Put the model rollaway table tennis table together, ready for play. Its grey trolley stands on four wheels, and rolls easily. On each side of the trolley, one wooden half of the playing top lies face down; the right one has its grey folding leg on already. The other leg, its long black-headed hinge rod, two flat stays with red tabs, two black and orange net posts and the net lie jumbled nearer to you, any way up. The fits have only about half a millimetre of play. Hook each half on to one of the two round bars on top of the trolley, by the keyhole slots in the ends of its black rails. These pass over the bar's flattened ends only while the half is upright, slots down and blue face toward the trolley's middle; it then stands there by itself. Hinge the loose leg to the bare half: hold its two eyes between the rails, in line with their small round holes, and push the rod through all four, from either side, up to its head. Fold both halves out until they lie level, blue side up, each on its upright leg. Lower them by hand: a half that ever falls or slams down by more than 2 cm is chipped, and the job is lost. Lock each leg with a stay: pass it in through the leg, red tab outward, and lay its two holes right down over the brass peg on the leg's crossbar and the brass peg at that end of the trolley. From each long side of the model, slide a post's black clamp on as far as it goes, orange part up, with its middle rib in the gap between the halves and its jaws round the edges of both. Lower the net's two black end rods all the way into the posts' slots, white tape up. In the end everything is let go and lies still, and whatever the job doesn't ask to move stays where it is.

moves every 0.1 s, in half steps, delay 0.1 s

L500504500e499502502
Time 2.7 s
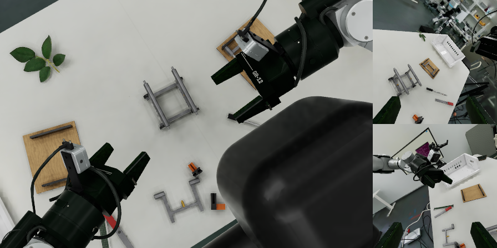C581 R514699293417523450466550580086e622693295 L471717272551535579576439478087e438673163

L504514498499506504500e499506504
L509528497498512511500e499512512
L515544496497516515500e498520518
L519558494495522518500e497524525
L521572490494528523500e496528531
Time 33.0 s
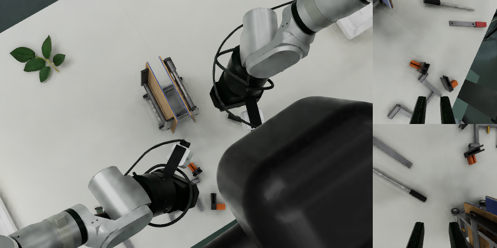C581 R523769305485595472408476469030e573660329 L499770257547587514584461462017e431674220

R503508499507478493500e499522494 L518504488484486506500
R506510499508472491500e499528494 L515508486480480511500
R501508496502482497500 L518504491488488507500
R503510495503480495500 L516504491487488508500
R505512496506474492500 L511508491482482512500
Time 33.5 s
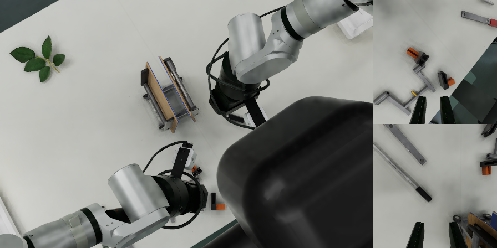C581 R524771305495597476416483449030e570664328 L502772253538592507591464481017e434679220

R502508497505478493500e496526492 L516504494488486507500e517534490
R501508498505476493500e501532491 L512506496487484508500e520540485
R503512495503474492500 L512508493483478510500
R502510494502480494500 L514506497490486508500
R502510497502480494500 L510506500490486510500e524536493
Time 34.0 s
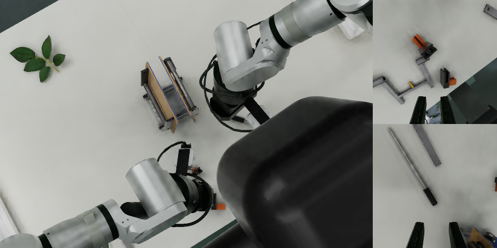C581 R525773304507598480428490431030e567669326 L504774251529596499596471500017e438687220

R503512499503474492500e485524487 L507508497487482513500e532544488
R502510497503478492500e489526488 L513506499487482508500
R500510493500482493500 L508506503490484508500
R501510496500480493500 L505506503492486509500e529532493
R501508496500482493500 L505506503493486510500e535540480
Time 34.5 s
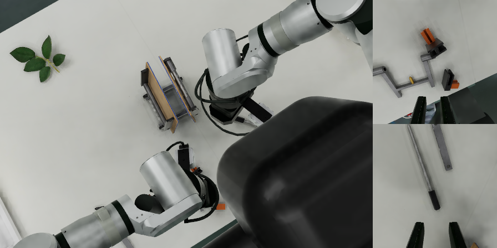C581 R525776304516597484443496418030e563673323 L504776250519598492597482516017e444694220

R502508497500484493500 L509506501493486507500
R501504498499492497500e500516493 L508502503495492504500
R501504498499492497500e502516494 L504502505498494503500
R502506497498490496500 L501502506497492505500e524522490
R499508497499488494500 L501504506494490505500
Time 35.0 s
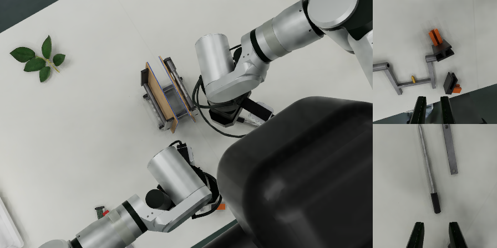C581 R526777303522596486453498412030e561676321 L504777251513598489596490525017e450700217

R499506497501490496500 L504504508494490505500
R501506496501488496500 L502504508495490507500
R501506498501488496500 L503502507497490505500
R500506500501490496500 L503502507497492505500
R500504500499492497500e497514491 L503502507497492505500
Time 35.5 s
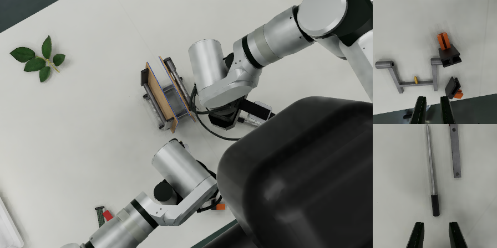C581 R526779302527596488462499408030e557677319 L504778252508599485595497532017e456705216

R499504497499492497500e498514492 L503502507498492503500
R501506496498494496500 L501502506498494503500
R499504497 L502500504
hold
L502498504
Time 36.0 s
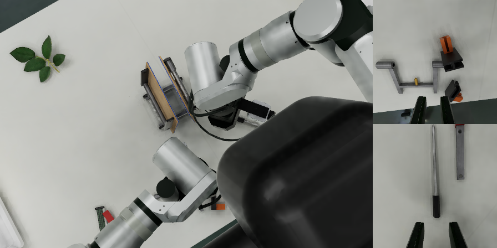C581 R526780303530595489467500406030e556679318 L503779253507598484593499536017e458706215

L503498502
hold
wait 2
R503512499 L503512499500500500500
R504522498500498500500 L504524498
R504526498 L502526497
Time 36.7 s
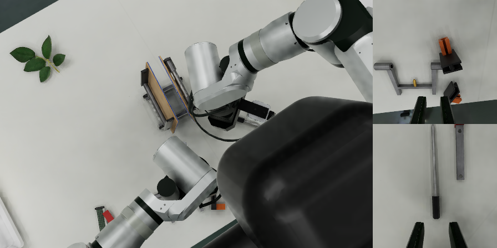C581 R526781302530595489467499406030e556680317 L504780253507598484593499536017e459706216

R506526499 L501526496
R506528499502498501500 L502530497
R506532499 L503532495e523516484
R506526499 L502526497e523516484
R507524500500498500500 L502524494
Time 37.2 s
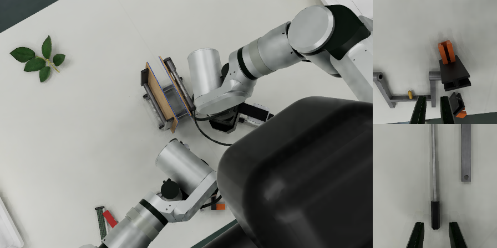C581 R527787302530595490468500405030e555684314 L504787253507598484593499536017e462708215

R506528499 L499528497
R506522499 L499522497
R503514499 L502514497
R503510502 L501510498e514508490
R502506501501498498471 L501506498500500500483e512508489
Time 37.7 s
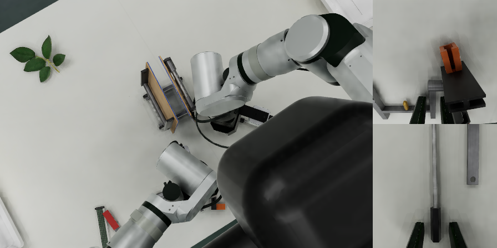C581 R528792302530595489469499405030e555688312 L505792252507598484593499536017e465710214

R502504501501498498471 L499504497498498499483
R500500500500500500484e507508497 L498502499500500500493
R502500501500500500489e510506500 L498502499500500500493
R502500501500500500489 L498502499500500500493
R501500503500500500489
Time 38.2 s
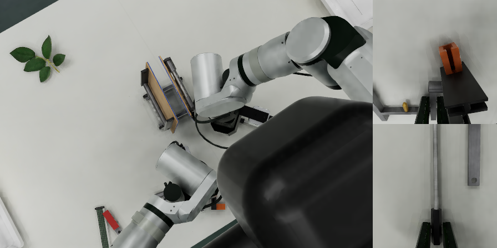C581 R528793301530595490469500405013e555689311 L505792252508598484593499536008e466711212

hold
hold
R500488500 L498492499
R500476500 L498484499
R499472502 L499480502
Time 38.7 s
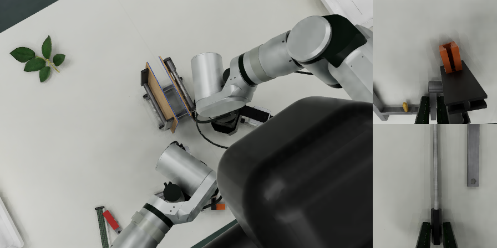C581 R528791301530595490469499405013e556688312 L505791252508598484593499536008e466711212

R498472503 L499480502
R499470502 L497478501
R498468503 L497476501
R498470503 L496478502e501502491
R499472502 L498480503e498500496
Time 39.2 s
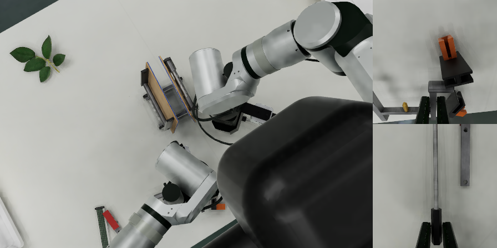C581 R528784301530595490469500405013e558684316 L505786252508598483593499536008e464710212

R497472501 L502482501
R497482501 L500488500
R497492501 L497496501
hold
hold
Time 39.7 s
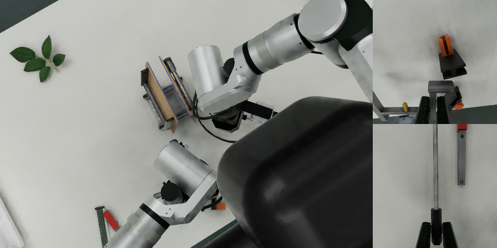C581 R528780302530595490469500405013e559681318 L505784252508598484593498537008e463709212

hold
R507502493493510500490 L493496495501504498493
R515506486487518498490 L488492492502508497493
R522510481482522498490 L485492490503510495493
R520508478481524496490 L487492491505510493493
R518508481485522497490 L488494492505508496493
R514504480485520497490 L487492494505508496493
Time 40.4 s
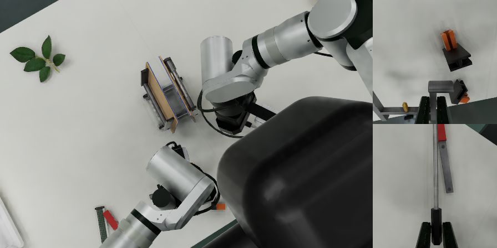C581 R531781297529592473454489412013e563683318 L502782250510598486595494530008e459708209

R513502475485520497490 L486492495506510495493
R513502475486520495490 L486492495505510493493
R510502471485522494490 L487492498506510495493
R509500470485522494490 L486492500506512495493e468478500
R510498471485520494490 L484492499506512495493e464474502
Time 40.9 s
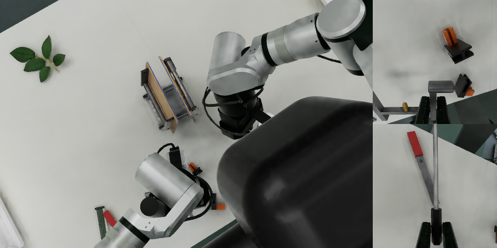C581 R534782291526586456439479424013e567686317 L499780249514598489597488521008e454705206

R507500483489512498490 L487496501504508498493
R504498483491512496490 L490496500505508496493
R504494476487518494490e504500501 L489494502506512495493
R506494470485522494490e507502500 L483492500506512495493e470476501
R506498485492512497490 L489494502505508496493e476478507
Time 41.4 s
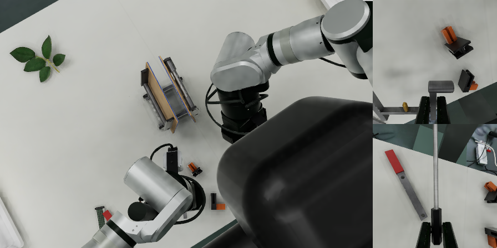C581 R535780284521579443427474437013e569688317 L496779249518598492598483511008e448701205

R504496483492512494490 L486494503506510499493
R503492475487516494490 L489492505506512495493
R503492471484520491490 L485492504506512495493
R502490472484522491490 L484492506508512496493
R499488473484522491490 L485490507509512494493e476474503
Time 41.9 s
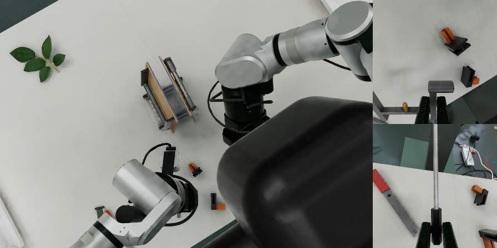C581 R535778278516571432418472451013e572689316 L493777249521598495598479500008e443697205

R499488473484520491490 L485490507509512494493e476474503
R498488474484520491490 L483492508508514496493
R498486474484520491490 L485492507508514496493
R497486476485520490490 L484492509508512496493
R496486478485520490490 L486492510508512496493
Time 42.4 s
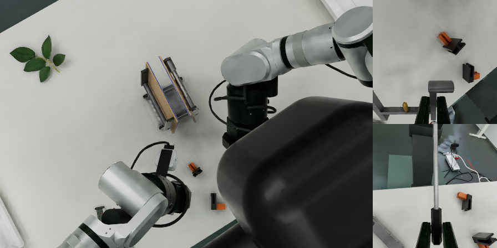C581 R534774272507560420408473471013e575692315 L490775251526597499596475487008e438692204

R494484477485520490490 L487490513509512497493
R495484479485520490490e507500500 L485492511509510497493
R495482479484518491490e504500501 L487492513508510496493
R495484482485518490490 L487490513508512496493
R494486484486518488490 L485492514509510497493
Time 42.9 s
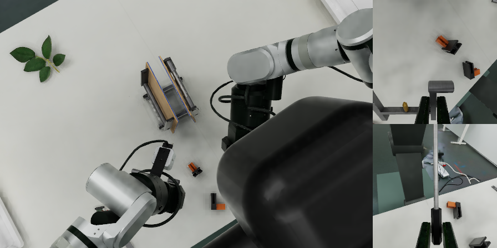C581 R532770266497548412403478491013e577693314 L487774253530595502593472475008e436689203

R492484483483518489490 L485492514509510497493
R490480483482520488490 L485492514509512497493
R490484483485518490490 L487492515508510498493
R490482483485518490490 L487492515508508498493
R487480484482522488490 L489492517509510497493
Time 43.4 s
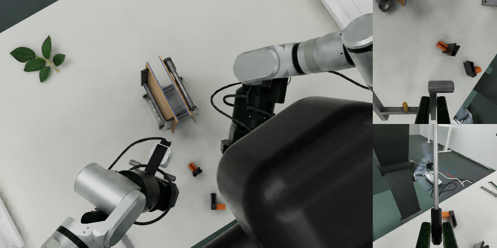C581 R529765262487537408401489509013e580695313 L485772256533594506589471464008e434686203

R491484489485518490490 L488492514507510497493
R491484489483518489490 L487492515508510498493
R485480487483520486490 L486492520509510497493
R488486489486516488490e506500499 L487494515507506497493
R487484491483516489490 L489492517508508498493
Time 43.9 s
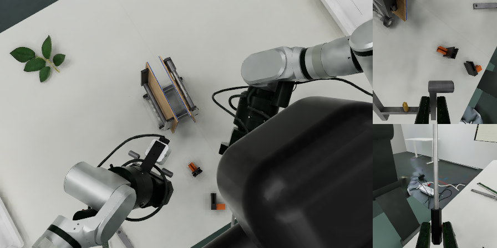C581 R526760259474525407404502527013e584696311 L482770259537593509584471454008e433684203

R487482491480518486490 L488492518511510498493
R491488492485516490490 L489492517508508498493
R488486492483516489490 L489492517508508498493
R483482493480522484490 L490492522509510497493
R487488494485516490490 L489494517506506499493
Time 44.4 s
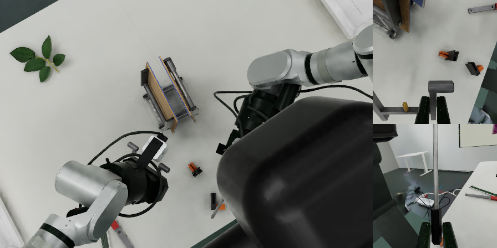C581 R522756257462514409410518540013e586697310 L481769262540591513579473445008e432683203

R489488495483514489490 L490494518507506500493
R483484496478520483490 L491490520511510498493
R482482495475524483490 L487490525511510498493
R483484496475524483490 L486490524511510498493
R482486498474524482490 L489490526511510498493
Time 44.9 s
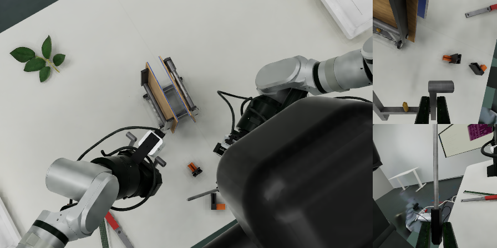C581 R518752256448504415422538550013e590699307 L478767267542589516573476436008e431682204

R482486498474524482490 L489490526511510498493
R483490500474524482490 L491490528511510498493
R484490501474522482490 L494492527511510498493
R487494501474522482490e518504488 L494492527511510498493
R487494501472522481490 L494490527511510498493
